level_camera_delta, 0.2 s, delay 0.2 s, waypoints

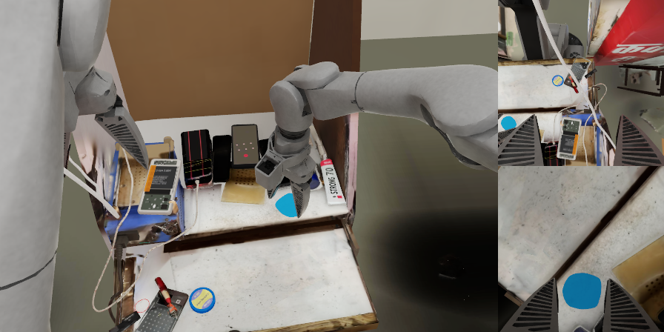R 69 820 655, -1 100 4, -76 -3 65, 75. L -242 503 481, 3 100 -2, -99 3 -10, 119. Camera 906, -2 73 69, 100 2 0

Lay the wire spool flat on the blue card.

R481496481502480500501
